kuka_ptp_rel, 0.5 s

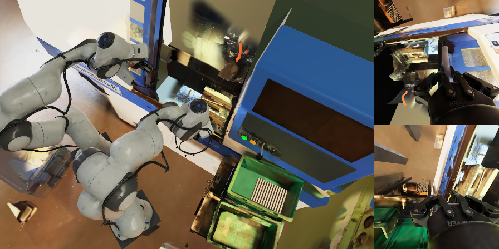R joints -8 -9 23 -140 8 138 61, 478 -81 218, 10 6 -99, 80 59 11, 34. L joints 5 -45 2 -149 2 130 -9, 419 267 403, 43 5 -90, -22 97 -5, 24. Camera 135 -458 1417, 24 34 -91, 82 -58 0

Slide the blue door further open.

R: PTP_REL {A1 1.04, A2 12.08, A3 0.35, A4 9.36, A5 -3.86, A6 -1.99, A7 13.68}
R: GRIP(34.5)
L: PTP_REL {A1 0.21, A2 -0.25, A3 0.47, A4 -0.11, A5 0.10, A6 -0.15, A7 0.54}
L: GRIP(0.0)
